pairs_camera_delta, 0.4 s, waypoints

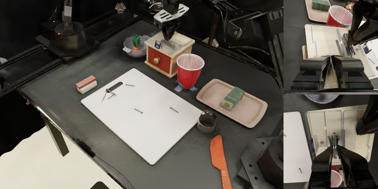R 102 -221 896, -9 64 77, 73 -48 49, 7. L 119 -258 951, 24 96 -14, -79 11 -60, 0. Camera 619, 0 -70 -71

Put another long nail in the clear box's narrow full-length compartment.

R: position x=-9 y=-16 z=-26 rotation rx=+0.0 ry=-0.1 rz=+0.0 grip=-1 | L: position x=-3 y=+6 z=+3 rotation rx=+0.3 ry=-0.3 rz=+1.1
